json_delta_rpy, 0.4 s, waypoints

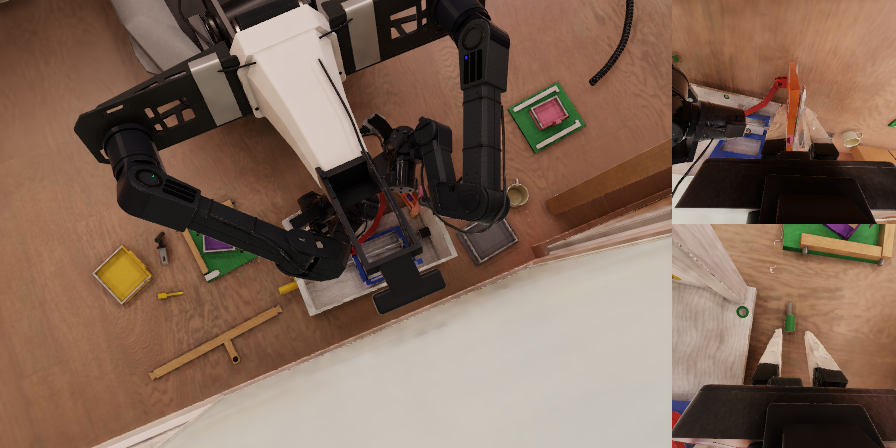R 98 -102 34, -3 -57 -82, -99 -9 10, 27. L 78 152 153, 1 0 -100, -17 98 0, 17. Camera 328 -115 1494, -13 6 -99, 42 91 0

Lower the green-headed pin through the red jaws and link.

{"right": {"position": {"x": 1.0, "y": -12.6, "z": -16.6}, "rotation": {"roll": 0.2, "pitch": 0.4, "yaw": 0.0}, "grip": 0.28}, "left": {"rotation": {"roll": -0.1, "pitch": 0.1, "yaw": 0.0}, "grip": 0.04}}
